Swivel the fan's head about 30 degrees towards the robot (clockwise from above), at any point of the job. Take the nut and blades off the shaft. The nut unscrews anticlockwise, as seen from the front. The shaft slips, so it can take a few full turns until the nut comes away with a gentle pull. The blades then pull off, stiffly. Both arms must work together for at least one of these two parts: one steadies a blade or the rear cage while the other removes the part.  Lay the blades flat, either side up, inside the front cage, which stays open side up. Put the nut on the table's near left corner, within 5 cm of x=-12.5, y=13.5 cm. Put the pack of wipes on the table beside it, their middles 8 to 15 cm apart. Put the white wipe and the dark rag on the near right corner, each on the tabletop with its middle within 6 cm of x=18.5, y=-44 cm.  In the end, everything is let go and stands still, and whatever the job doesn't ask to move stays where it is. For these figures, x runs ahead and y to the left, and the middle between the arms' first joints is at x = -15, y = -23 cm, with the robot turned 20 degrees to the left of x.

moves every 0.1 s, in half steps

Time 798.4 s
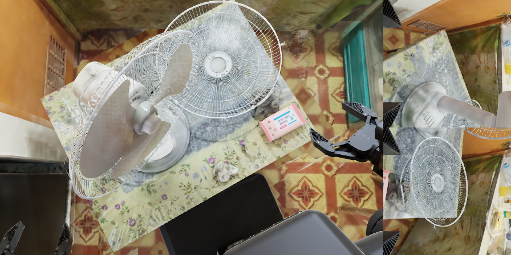C581 R587697294450558565579500561108e632653169 L411700226503559581600500497109e470653115

R501510503499492497500
R503518503499484497500
R509538510499468493500e578472557
R513556516498454488500e594470584
R516570513496446485500
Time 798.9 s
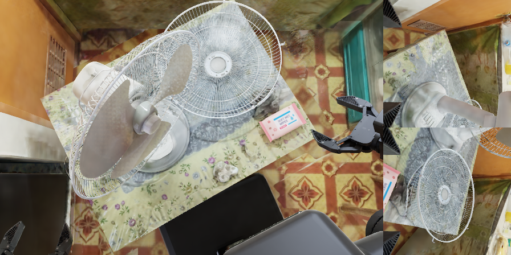C581 R588704295440561552563497577108e643649178 L411700226503559581600500497109e470653115

R514570517497444486500
R515568520497444488500
R515568520497446488500
R517568522497446486500
R515568522497444486500
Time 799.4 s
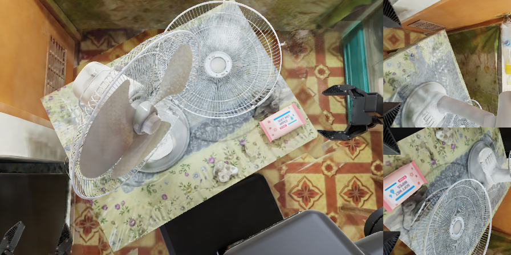C581 R591722299430570512512495599108e657649211 L411700226503559581600500497109e470653115

R515568522497444486500
R517568522497444486500
R517564522497448488500
R515556522498452488500
R510544522499460491500
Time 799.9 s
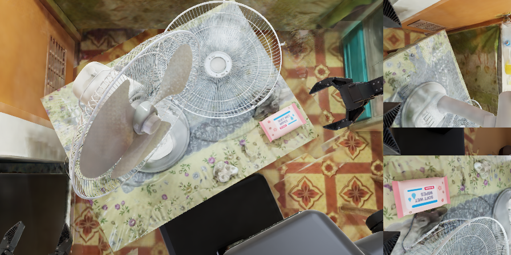C581 R596739302441577478464499593108e654651241 L411700226503559581600500497109e470653115

R500532524501470494500
R495520522502482496500
R494510513503488499500
R498504506
hold
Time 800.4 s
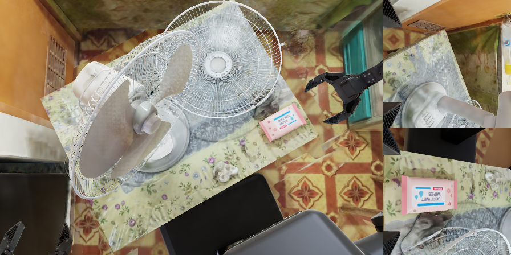C581 R596743305446579471452499588108e646658249 L411700226503559581600500497109e470653115

hold
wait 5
R489516495
R478530491
R462550482499502502500
R453562478
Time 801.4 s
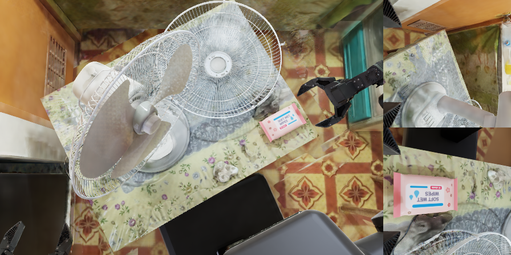C581 R591750303446579471452499588108e644662248 L411700226503559581600500497109e470653115

R456558477
R462546482497502501500
R475530492
R483518495
R494508499
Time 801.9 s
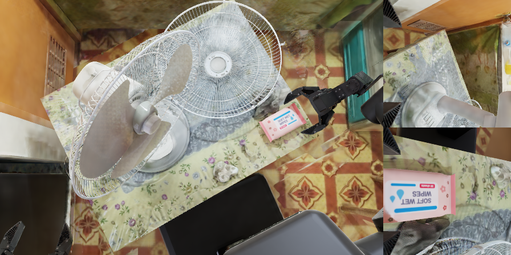C581 R584759299446579471453500588108e639668247 L411700226503559581600500497109e470653115

hold
hold
hold
hold
R499502502503502499460
R500506500503500499460
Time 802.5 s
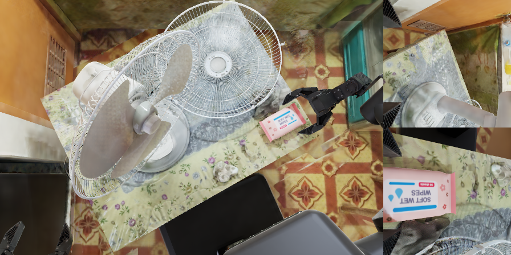C581 R584760299445579472453500589104e639668247 L411700226503559581600500497109e470653115

R503504499500500500461
R502502501500500500476
R497502501500500500488
R498502499500500500489
R498502499500502500490
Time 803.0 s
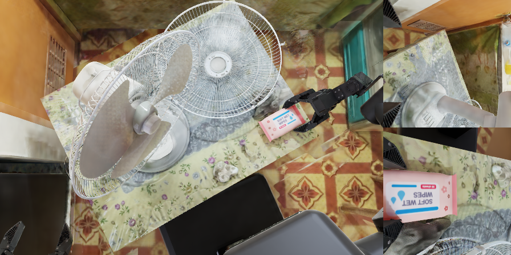C581 R584760299445579471453499588075e639668247 L411700226503559581600500497109e470653115

R498502499500502500490
hold
hold
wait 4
R501484498
R501464498
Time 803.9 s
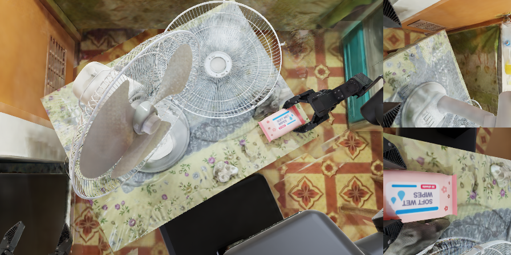C581 R584758299445579471454500589074e641667246 L411700226503559581600500497109e470653115

R494420498
R490388493
R452406464502500501490
R417438434501504498490
R395468411497504501490
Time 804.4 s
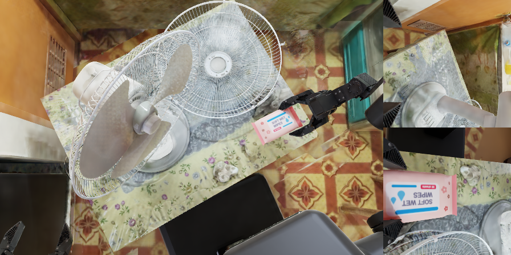C581 R574740293445579474457500590074e651656240 L411700226503559581600500497109e470653115

R390486411499502502490
R387496412499504502490
R382496410499504502490
R380496414499506502490
R377492417498506504490
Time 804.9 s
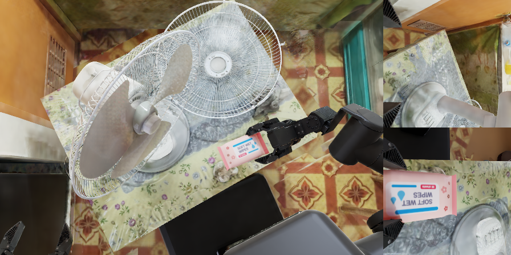C581 R544740271444580477463500593074e646665233 L411700226503559581600500497109e470653115

R374490419500504504490
R373492421500504504490
R369492424498504504490
R368492428498506504490
R363492434499504506490
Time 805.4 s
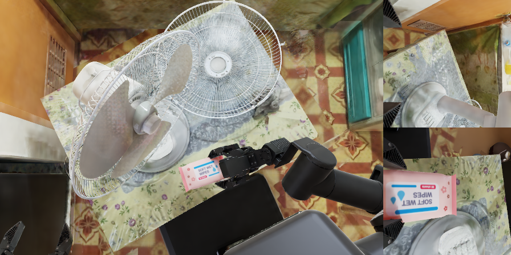C581 R517741255443580481469500595074e629681230 L411700226503559581600500497109e470653115

R363494434498504506490
R364498448499506502490
R360496451501504503490
R360500455501504503490
R364506457499506502490
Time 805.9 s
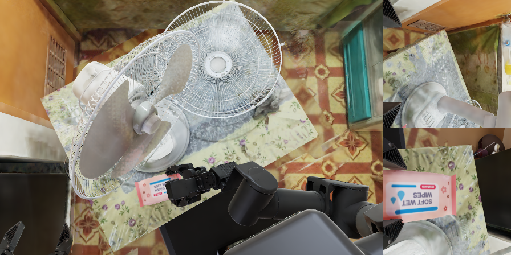C581 R480742241441579485475500597074e597693228 L411700226503559581600500497109e470653115

R392538467
R421568477e439500491
R462580488e471498503
R481570498
R493548501
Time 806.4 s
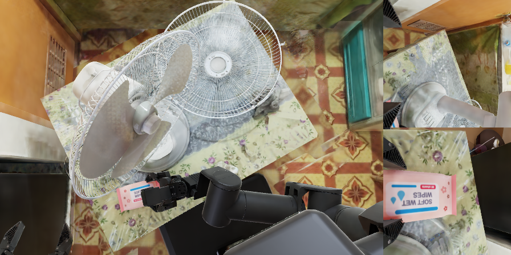C581 R466758237441579485476500597074e583693226 L411700226503559581600500497109e470653115

R497530501
R496510500e500498515
Re502498516
R503502503
R503502503
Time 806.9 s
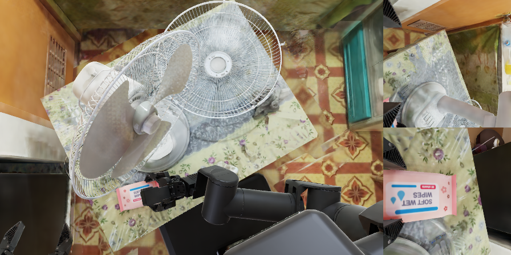C581 R465760237440579485476500597074e583693227 L411700226503559581600500497109e470653115

R503502503
R503502503
hold
R502502501500502500524
R502500501500502500524
R502490501500502500519
R498478499500500500508e504498521
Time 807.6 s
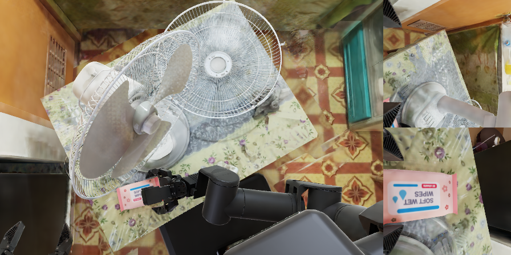C581 R466759237440579486477501597096e584693228 L411700226503559581600500497109e470653115

R514440502e515498535
R530404511503500499500
R566412524503506493500
R601440535503510484500
R623466542503512477500
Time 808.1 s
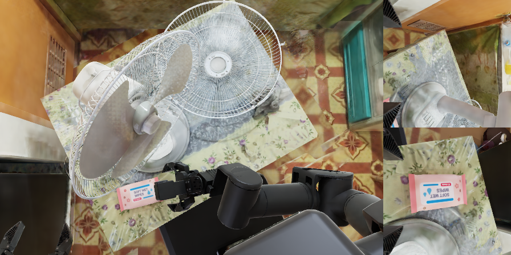C581 R481744242447584489482502598097e590692235 L411700226503559581600500497109e470653115

R621474543503512477500
R624482540504512476500
R625486534503514473500
R640498519502516466500e530508430
R658504518501520461500e518508322
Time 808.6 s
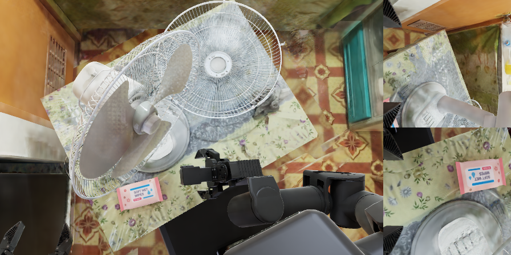C581 R507739254462593497492500600097e598692230 L411700226503559581600500497109e470653115

R651510508502520460500e499498273
R655526493497524455500e481482270
R629534479492520462500e482476335
R566526474490514483500
R516504494497506497500
